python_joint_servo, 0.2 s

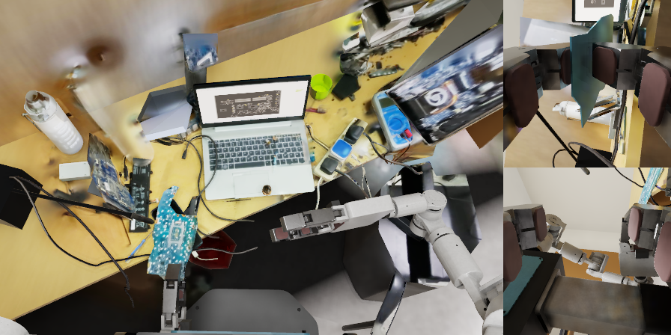R joints -70 59 52 -57 139 98 -29, 333 -82 172, -25 95 17, -5 17 -98, 100. L joints 118 90 123 51 -26 86 -67, 261 188 62, 98 2 22, 22 0 -98, 14. Camera 73 -18 1241, 37 1 -93, 2 -100 0
right.servo_j([-1.224, 1.030, 0.903, -0.998, 2.429, 1.716, -0.498])
right.gripper.move(0.100)
left.servo_j([2.063, 1.565, 2.146, 0.883, -0.446, 1.497, -1.170])
left.gripper.move(0.014)

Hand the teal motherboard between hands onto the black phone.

right.gripper.move(0.101)
left.servo_j([2.079, 1.587, 2.134, 0.891, -0.463, 1.468, -1.149])
left.gripper.move(0.013)
